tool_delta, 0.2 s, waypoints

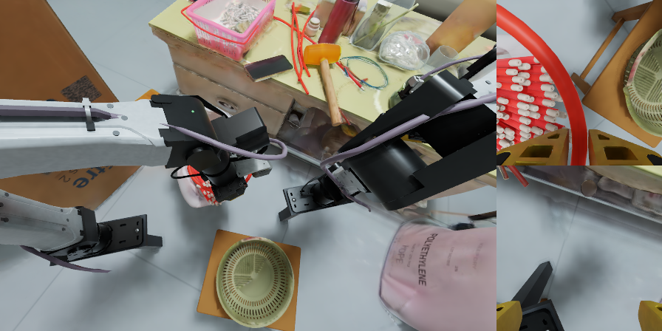R 418 391 276, 6 96 26, 99 -3 -12, 70. L 8 447 135, 27 96 -6, 40 -17 -90, 10. Camera 839, 9 91 40, 100 -10 0

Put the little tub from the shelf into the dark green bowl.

R474537536506518497501 L500548506498500512490
